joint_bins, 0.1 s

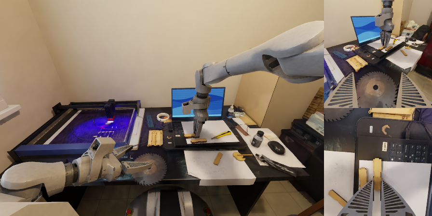R joints 19 -19 -133 -62 45 -23 61, 355 -168 62, 0 0 -100, 100 9 0, 19. L joints 125 25 -22 -151 -15 44 -44, 140 123 131, 63 -62 -47, -71 -71 0, 119. Base. Camera -237 25 571, 87 1 -49, 0 -100 -2

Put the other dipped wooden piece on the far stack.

128 128 128 127 128 128 128 73 128 128 128 128 128 128 128 252 128 128 128
